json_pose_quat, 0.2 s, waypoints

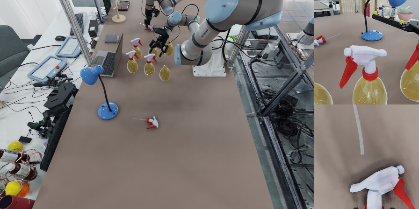R 530 -558 30, 15 -4 -99, 36 93 1, 49. L 433 26 128, 43 73 -53, 86 -51 0, 88. Camera 368 1117 1009, 3 -58 -82, -100 -3 -1
{"right": {"position": [0.530, -0.558, 0.030], "rotation": [0.076, 0.183, 0.980, -0.007], "gripper": 0.049}, "left": {"position": [0.433, 0.026, 0.128], "rotation": [0.240, -0.762, -0.431, -0.420], "gripper": 0.088}}

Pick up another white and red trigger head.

{"right": {"position": [0.530, -0.558, 0.018], "rotation": [0.075, 0.184, 0.980, -0.008]}, "left": {"rotation": [0.240, -0.762, -0.430, -0.420]}}
